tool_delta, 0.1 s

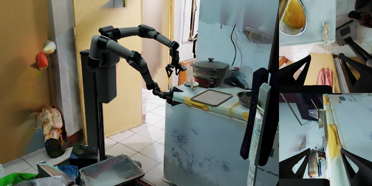R 309 704 1838, 99 8 -9, -8 100 0, 89. L 268 596 2051, -10 99 12, -76 0 -65, 88. Camera 726, 0 34 94, 100 0 0

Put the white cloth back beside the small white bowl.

R501498500500500500501 L498502500499499500501
